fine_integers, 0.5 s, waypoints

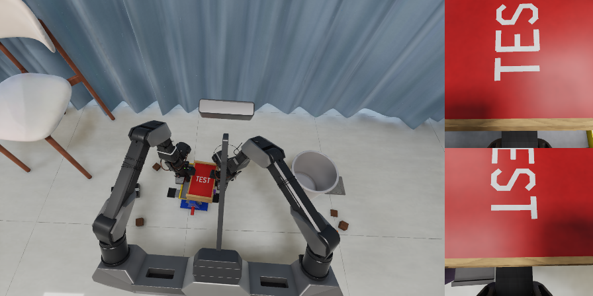R 290 7 181, 1 25 -97, 100 -9 -1, 24. L 306 170 183, -3 -20 -98, -99 11 1, 24. Camera -122 -13 1284, 49 1 -87, 6 -100 2
29023,651,18122,-21869,-19868,-2658,2418,30614,17019,18313,19932,-22131,1969,2403

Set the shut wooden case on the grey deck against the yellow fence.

30759,3383,18317,-21613,-20170,-2599,0,31721,19931,18468,20215,-21942,1944,0
